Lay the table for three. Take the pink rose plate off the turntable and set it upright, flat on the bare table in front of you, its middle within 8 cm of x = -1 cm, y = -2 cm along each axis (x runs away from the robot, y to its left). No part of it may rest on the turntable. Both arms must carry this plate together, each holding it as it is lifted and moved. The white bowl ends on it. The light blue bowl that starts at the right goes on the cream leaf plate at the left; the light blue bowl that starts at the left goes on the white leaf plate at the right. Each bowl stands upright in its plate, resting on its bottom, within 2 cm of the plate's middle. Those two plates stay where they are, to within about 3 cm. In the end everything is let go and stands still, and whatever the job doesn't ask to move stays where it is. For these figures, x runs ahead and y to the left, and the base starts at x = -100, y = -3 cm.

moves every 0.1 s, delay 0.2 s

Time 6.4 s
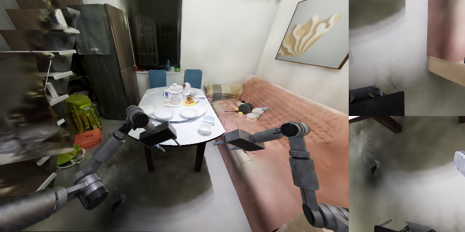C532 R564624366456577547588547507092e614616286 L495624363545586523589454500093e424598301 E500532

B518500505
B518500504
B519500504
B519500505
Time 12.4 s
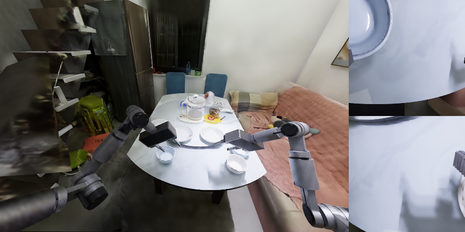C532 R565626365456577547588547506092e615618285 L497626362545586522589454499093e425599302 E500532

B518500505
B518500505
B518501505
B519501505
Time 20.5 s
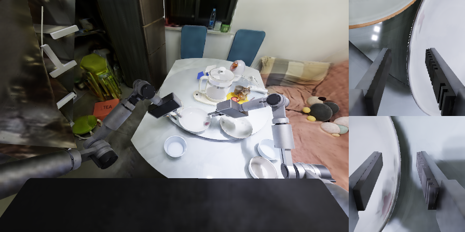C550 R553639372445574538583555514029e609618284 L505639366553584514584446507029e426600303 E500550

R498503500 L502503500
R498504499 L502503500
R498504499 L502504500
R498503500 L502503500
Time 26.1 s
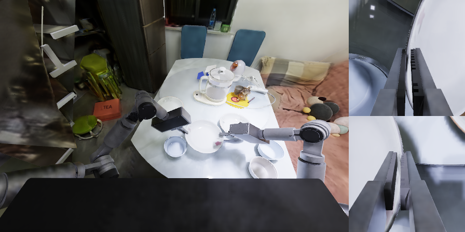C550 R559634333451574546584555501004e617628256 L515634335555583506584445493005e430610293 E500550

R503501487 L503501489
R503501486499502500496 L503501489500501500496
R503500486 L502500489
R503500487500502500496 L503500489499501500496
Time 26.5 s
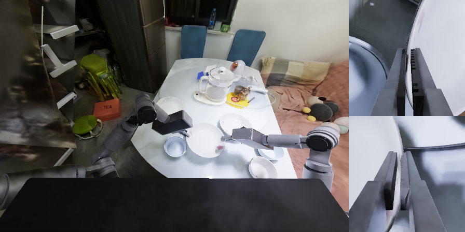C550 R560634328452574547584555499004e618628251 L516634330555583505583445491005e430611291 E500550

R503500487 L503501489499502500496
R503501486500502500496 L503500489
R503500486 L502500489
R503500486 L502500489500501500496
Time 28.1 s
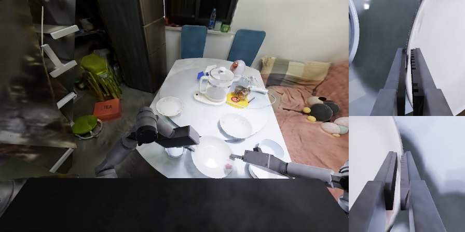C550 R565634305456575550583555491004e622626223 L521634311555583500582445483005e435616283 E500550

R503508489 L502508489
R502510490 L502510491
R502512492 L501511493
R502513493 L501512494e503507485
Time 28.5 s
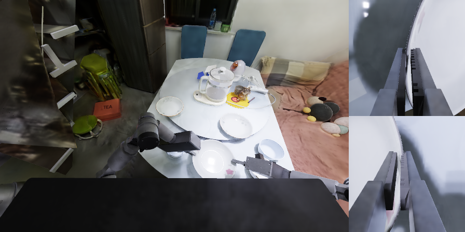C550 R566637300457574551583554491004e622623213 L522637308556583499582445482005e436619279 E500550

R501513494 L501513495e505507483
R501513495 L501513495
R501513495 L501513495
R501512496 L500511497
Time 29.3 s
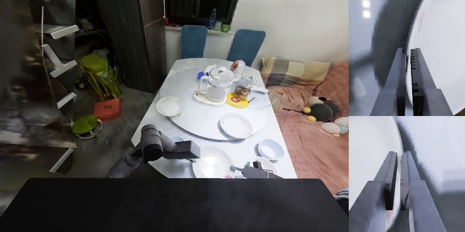C550 R566646296457575551584554491004e620616196 L522647303556583499582445483005e436623270 E500550

R500503499 L500503500
R500502499499500500524 L500502500500500500524e504500494
R500501500499500500524 L500501500500500500524e505500495
R500500501500501501517 L500500499499499500517
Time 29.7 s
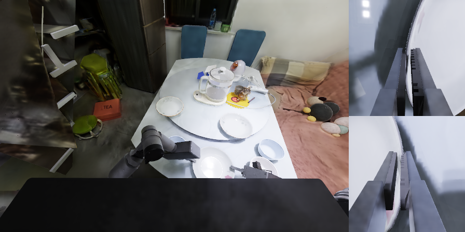C550 R567647297457575551584554491011e619615194 L522648304555583499582445482011e436624268 E500550

hold
hold
hold
hold
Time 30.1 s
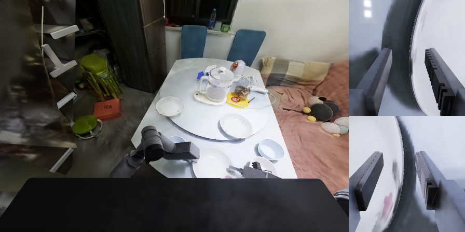C550 R567648297457575551584554491028e620615195 L522648304555584499582446483028e437624267 E500550

R502497500 L498497501
R504494499 L496494501
R505491499 L495491501
R506489500 L495489501
R506489500 L495489501
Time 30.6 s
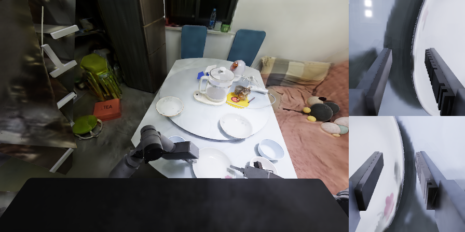C550 R568645296457575551583555490028e621615195 L520647304555584499582446483028e437624267 E500550

R506489500 L495488501
R505488500499497498508 L496488501500500500508e507496501
R504488499498494496508 L497488501500500500508e507496501
R503488500498493495500 L497487500
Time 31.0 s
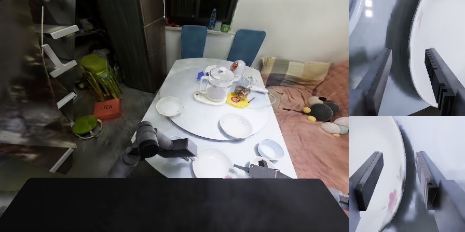C550 R570641296457575550584554491032e625616201 L518642304555584499582446483032e438622269 E500550

R503488501498494495500 L497487501
R503487501498494495500 L498487501
R503487501498493495500 L499487500
R502487501499493495500 L499487500
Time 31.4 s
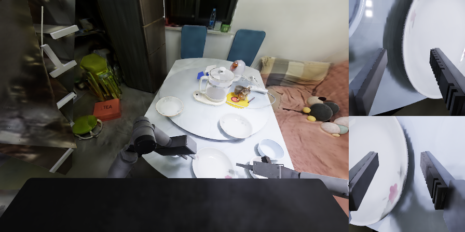C550 R571636296458580544588548496035e632619217 L517637305554584499583446483036e441621270 E500550

R502486501499494495500 L498487501
R502492501499497497500 L499492501e498497508
R501497502 L500498500e496500506
hold
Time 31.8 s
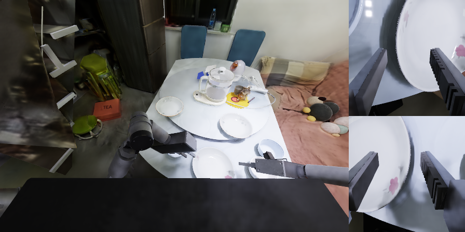C550 R572631296460583538591542503035e637619238 L516631305555584499582446484036e443619272 E500550

Re504498497
Re504498496
hold
hold
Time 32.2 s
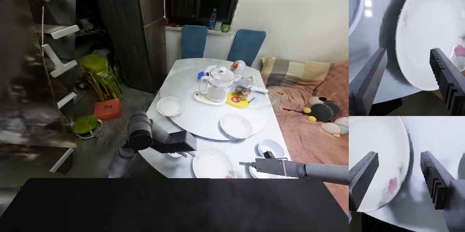C550 R573631296461584537591541503035e637619240 L516632305555584499583446484036e442618273 E500550

hold
L496501501e497501502
L486503503499500501500e488503507
L472505505498501501500e476504514
L459504509498501501500e464505520
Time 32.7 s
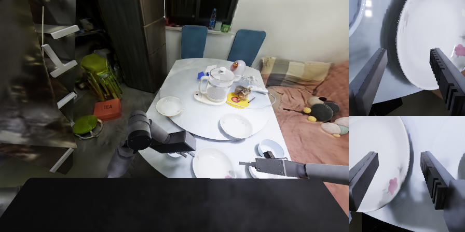C550 R573631296461584538591541503035e638619240 L514632305555584498582446484036e438619275 E500550

L448501512498501502500e456502525
L440495515499501503500e449498528
L436489515501501503500e445493528
L434484514503502503500e443489526
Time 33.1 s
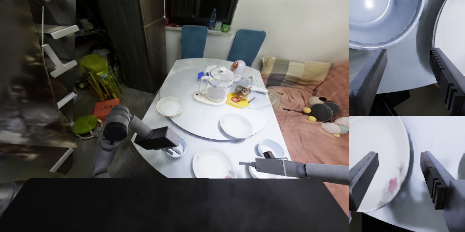C550 R572631296461584537591541503035e638619240 L494632310553585495583447484036e422619284 E500550

L436481511504502503500e445485523
L442479508505501503500e449482519
L450481505505501504500e457482515
L462485503505501504500e468485510
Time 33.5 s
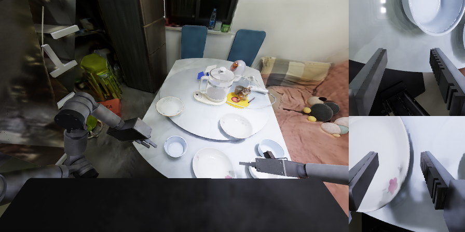C550 R572631296461584537591541503035e638619240 L470625314550587497585450480036e403615293 E500550

L478491501503501502500e481491505
L491496500e493497501
L498499500
hold
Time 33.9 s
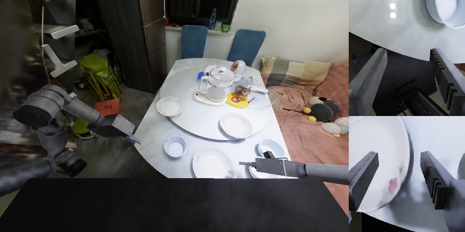C550 R572631296461584537591541503035e638619240 L457620315547588501586455477036e391610297 E500550

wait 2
R510502501499501499500e503498493
R536505504497503496500e510493484
R566508505494505492500e517485476
R584507500492505490500e521479473
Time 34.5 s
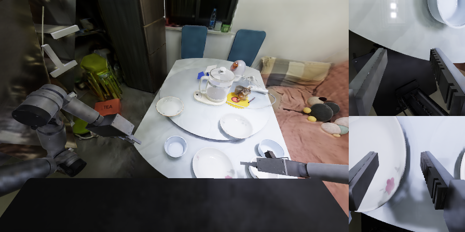C550 R579631297463585537592540501035e640616237 L457620315547588501586455477036e390610297 E500550

R586502493492505491500e521476473
R573498490494504493500e518478477
R546497491496502496500e512485486
R518499496e505493495
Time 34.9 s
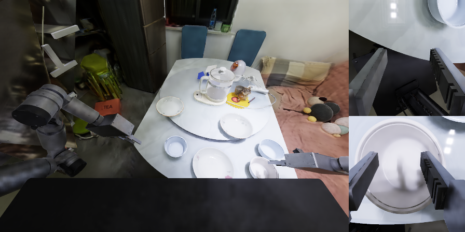C550 R613632295477593530596527491035e647610228 L457620315547588501586455477036e390610297 E500550

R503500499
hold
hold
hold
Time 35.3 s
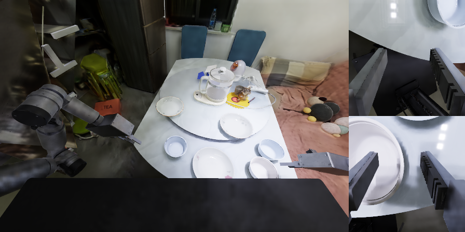C550 R617632294478593528596526490035e647608223 L457620315547588501586455477036e390610297 E500550

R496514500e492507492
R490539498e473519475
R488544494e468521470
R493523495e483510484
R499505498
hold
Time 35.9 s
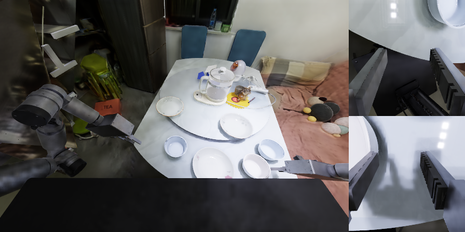C550 R614646292478594527596526490035e640613217 L457620315547588501586455477036e390610297 E500550

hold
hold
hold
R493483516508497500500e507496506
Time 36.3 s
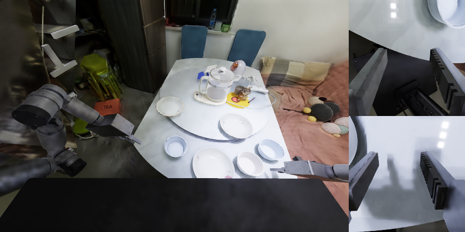C550 R614645293478594528596526490035e640612216 L457620315547588501586455477036e390610297 E500550

R478449541522491499500e519488515
R473442540523490500500e522485516
R486471517511494500500e511492508
R497494503503499500500
hold
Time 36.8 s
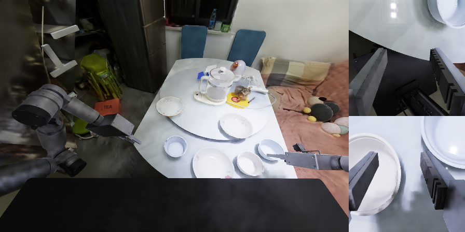C550 R606628305474584547596526507035e646609220 L457620315547588501586455477036e390610297 E500550

hold
hold
hold
R497511501e493505494
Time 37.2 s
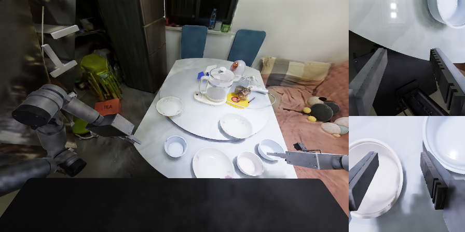C550 R606628306474584548596526507035e645609219 L457620315547588501586455477036e390610297 E500550

R490534500e473517478
R486550495e457522464
R488543492e462515467
R494520494e483506485
R499504498
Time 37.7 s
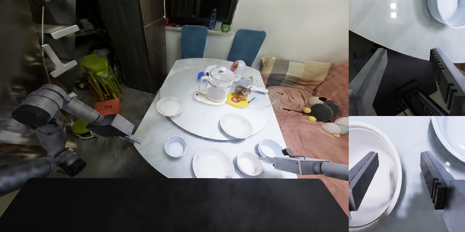C550 R602642305474584548596525508035e635615212 L457620315547588501586455477036e390610297 E500550

hold
hold
hold
R500500500500500500464
R500500500500500500464
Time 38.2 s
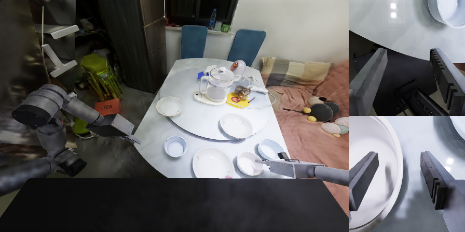C550 R601645304474584548596526507035e631616208 L457620315547588501586455477036e390610297 E500550

R500500500500500500475
R500500500500500500488
hold
hold
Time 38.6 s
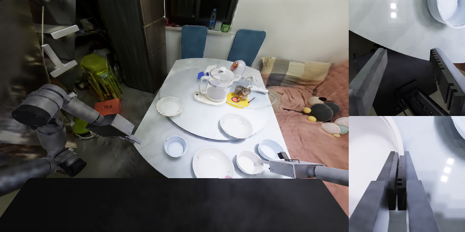C550 R601645304474584548596526508002e631616208 L457620315547588501586455477036e390610297 E500550

hold
R500497500
R500493500
R500489500
R500486500
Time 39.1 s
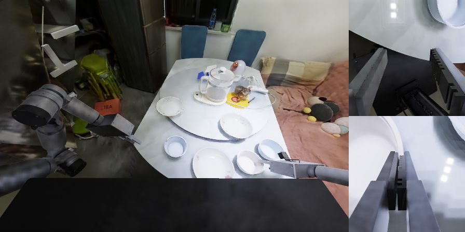C550 R601644304474584548596526507002e632616208 L457620315547588501586455477036e390610297 E500550

R500486501
R501486501
R501485500
R500485500
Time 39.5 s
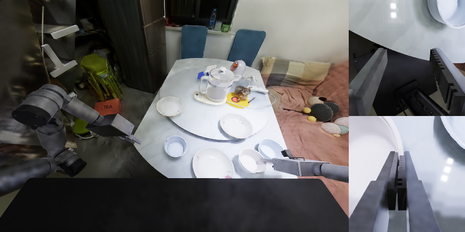C550 R601638304474584548596526507002e636615213 L457620315547588501586455477036e390610297 E500550

R500492501
R500498501
hold
hold
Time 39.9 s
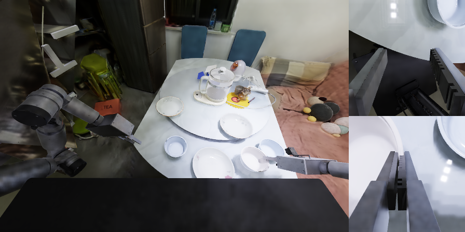C550 R602634304474584548596526507002e639614217 L457620315547588501586455477036e390610297 E500550

hold
R497500501500499500499e502500504
R487499504500496501499e501503510
R474498507501492503499e500506519
R463496510502489505499e499508525
R455495511502486505499e499508532
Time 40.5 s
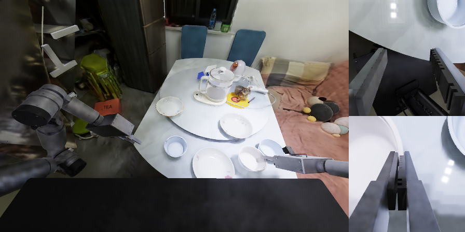C550 R596634305470583547595528513002e639615222 L457620315547588501586455477036e390610297 E500550

R451494510502484504499e499507539
R450493507502483503499e499505542
R451494505502482502499e500501544
R455495503502482500499e500498546
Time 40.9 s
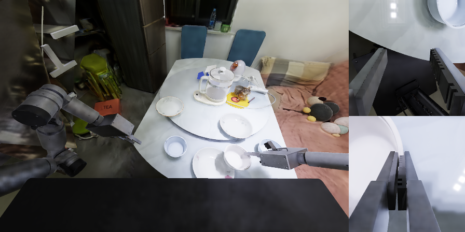C550 R578633309456580541589533532002e639618234 L457620315547588501586455477036e390610297 E500550

R461497501501483498499e501494546
R468499499501484497499e501491543
R476501499501486496499e501489538
R483502499500488495499e502487534
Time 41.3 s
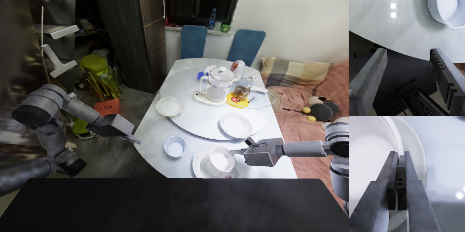C550 R558632309447580528576531556002e639616255 L457620315547588501586455477036e390610297 E500550

R489502500500491495499e502488529
R493502501500494496499e501490520
R496502500500496498499e501494511
R499500500e501498503
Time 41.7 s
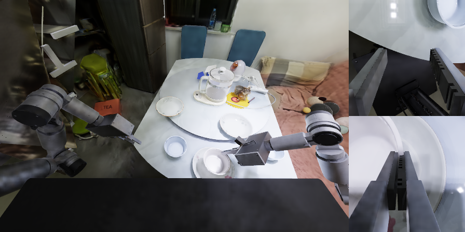C550 R553633309449583521570527566002e640612266 L457620315547588501586455477036e390610297 E500550

hold
hold
hold
hold
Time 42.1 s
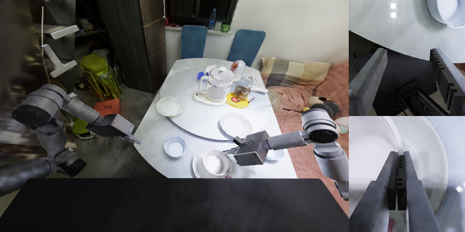C550 R553633309449584519569526568002e640611268 L457620315547588501586455477036e390610297 E500550

R498505501
R497510501
R497513500
R498513500
R499512500
R500512500
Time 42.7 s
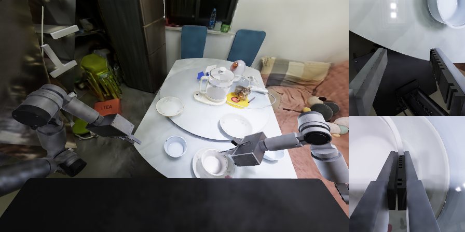C550 R552637309449584520569526568002e640612265 L457620315547588501586455477036e390610297 E500550

R500511500
R500509500
R500507500
R500505500
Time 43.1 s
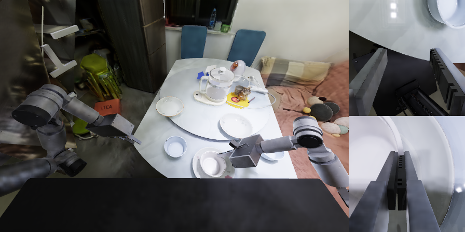C550 R551641309449584519569526568002e640613262 L457620315547588501586455477036e390610297 E500550

R500504500
R500503500
R500501500500500500525
R500500500500500500525
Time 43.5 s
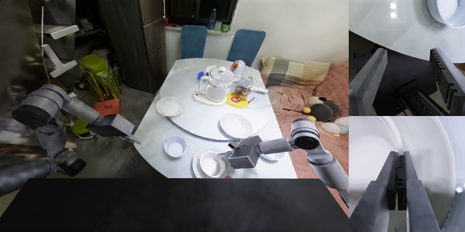C550 R551643309449584519569526568002e641614261 L457620315547588501586455477036e390610297 E500550

R500500500500500500517
hold
hold
hold
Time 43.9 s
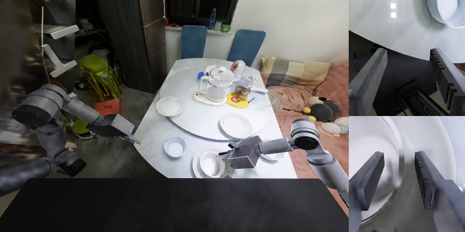C550 R552643309449584519569526568026e641614261 L457620315547588501586455477036e390610297 E500550

hold
R501497500
R502494501
R502490502
R502487503
R501486502501500500510
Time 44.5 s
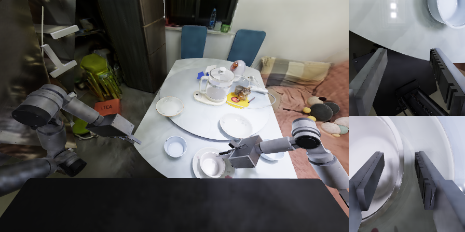C550 R552641310449584519569526568026e641613262 L457620315547588501586455477036e390610297 E500550

R501486501501500500510
R501487501
R500486501
R500492500
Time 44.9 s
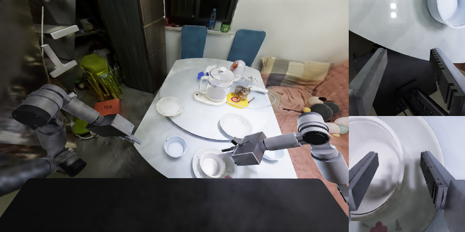C550 R553636310449584520569526568036e640612265 L457620315547588501586455477036e390610297 E500550

R500498500
hold
hold
R501499502e499500501
